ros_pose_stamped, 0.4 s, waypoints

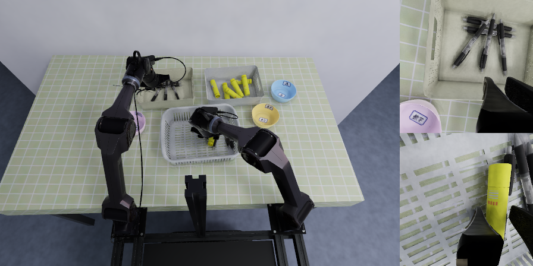R 329 -25 20, 15 -28 -95, -24 -94 24, 40. L 516 214 128, 34 -7 -94, 15 -98 12, 21. Camera -138 14 894, 48 2 -87, 0 -100 -2
right_pose: {position: {x: 0.3291, y: -0.0251, z: 0.0200}, orientation: {x: 0.981, y: -0.110, z: 0.091, w: 0.132}}
right_gripper: {position: 0.0398}
left_pose: {position: {x: 0.5158, y: 0.2136, z: 0.1285}, orientation: {x: 0.980, y: 0.086, z: 0.170, w: 0.048}}
left_gripper: {position: 0.0213}

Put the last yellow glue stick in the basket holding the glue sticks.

right_pose: {position: {x: 0.3303, y: -0.0257, z: 0.0184}, orientation: {x: 0.982, y: -0.112, z: 0.084, w: 0.127}}
right_gripper: {position: 0.0142}
left_pose: {position: {x: 0.5157, y: 0.2134, z: 0.1289}, orientation: {x: 0.981, y: 0.083, z: 0.171, w: 0.049}}
left_gripper: {position: 0.0217}
